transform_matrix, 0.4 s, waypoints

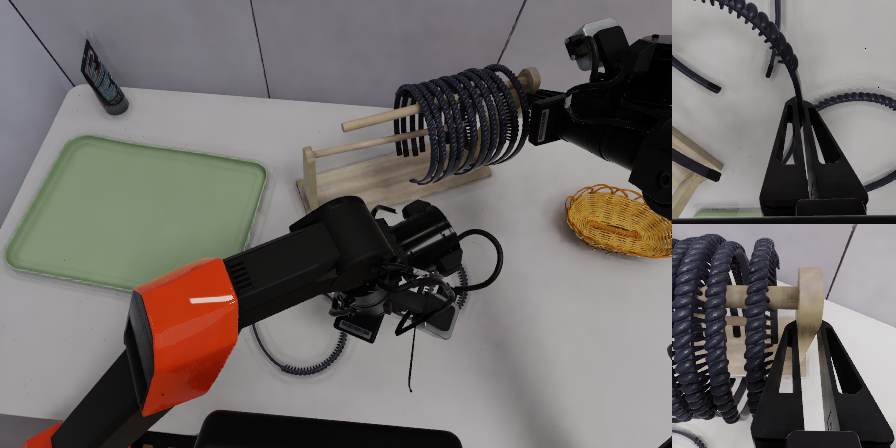R 501 -218 215, 78 36 -51, 42 -91 0, 11. L 238 -35 75, 11 -13 -99, -95 28 -15, 3. Camera 67 -3 657, 44 5 -89, 11 -99 0
right matrix: 0.460 0.417 0.784 0.501 0.210 -0.909 0.360 -0.218 0.863 -0.001 -0.506 0.215; gripper: 0.011
left matrix: -0.296 -0.948 0.114 0.238 -0.951 0.282 -0.127 -0.035 0.088 -0.145 -0.985 0.075; gripper: 0.003

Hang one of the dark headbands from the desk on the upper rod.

right matrix: 0.460 0.417 0.784 0.501 0.210 -0.909 0.360 -0.218 0.863 -0.001 -0.505 0.216; gripper: 0.000
left matrix: -0.292 -0.949 0.117 0.241 -0.952 0.277 -0.131 -0.039 0.092 -0.149 -0.985 0.083; gripper: 0.000
